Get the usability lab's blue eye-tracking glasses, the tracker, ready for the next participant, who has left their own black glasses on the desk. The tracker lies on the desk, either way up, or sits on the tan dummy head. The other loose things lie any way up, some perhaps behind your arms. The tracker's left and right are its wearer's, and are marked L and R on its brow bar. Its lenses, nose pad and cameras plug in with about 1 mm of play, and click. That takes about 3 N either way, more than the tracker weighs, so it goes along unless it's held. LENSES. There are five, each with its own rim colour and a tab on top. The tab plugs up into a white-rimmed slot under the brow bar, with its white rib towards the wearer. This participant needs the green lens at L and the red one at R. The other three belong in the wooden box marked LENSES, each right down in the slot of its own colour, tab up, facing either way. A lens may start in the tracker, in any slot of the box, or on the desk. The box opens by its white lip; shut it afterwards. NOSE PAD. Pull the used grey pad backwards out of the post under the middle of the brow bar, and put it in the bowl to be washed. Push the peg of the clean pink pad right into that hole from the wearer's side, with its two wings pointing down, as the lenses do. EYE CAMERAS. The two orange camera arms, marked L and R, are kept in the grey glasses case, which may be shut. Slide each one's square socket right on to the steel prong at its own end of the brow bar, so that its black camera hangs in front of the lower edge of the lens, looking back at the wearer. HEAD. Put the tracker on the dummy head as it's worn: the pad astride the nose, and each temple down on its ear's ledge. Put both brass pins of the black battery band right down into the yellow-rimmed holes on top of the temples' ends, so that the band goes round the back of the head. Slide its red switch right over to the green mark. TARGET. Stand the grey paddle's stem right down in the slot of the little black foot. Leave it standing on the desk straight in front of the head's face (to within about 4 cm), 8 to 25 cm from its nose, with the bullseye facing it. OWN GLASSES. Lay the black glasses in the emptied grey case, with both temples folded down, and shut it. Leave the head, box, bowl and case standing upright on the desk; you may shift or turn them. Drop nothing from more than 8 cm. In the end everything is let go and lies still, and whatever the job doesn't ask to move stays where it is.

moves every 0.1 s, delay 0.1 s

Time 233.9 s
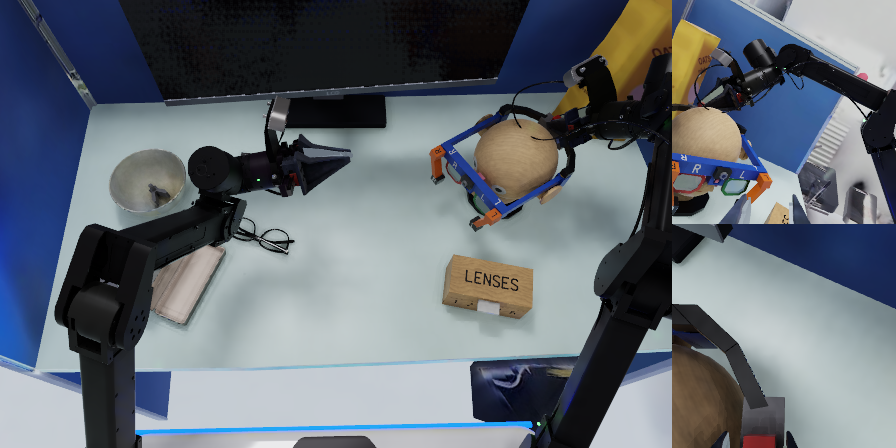C562 R598671392457572554584510553028 L505646356598479507496452412022

R501497501501501499495
R501497501501501499495
R501499501500500499495
R500500500500500500495
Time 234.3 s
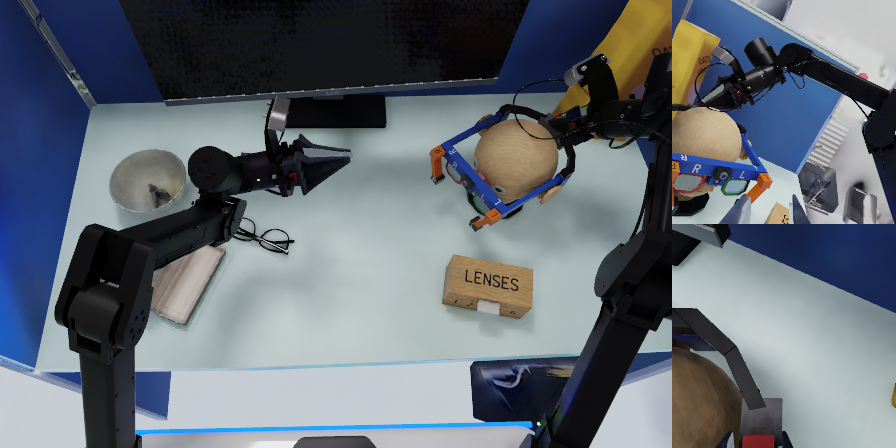C562 R598670392458572556585509553023 L505646356598479507496452412022

R500502500499500500495
R500503500499500500495
R500501500500500500495
R500502500499500500495
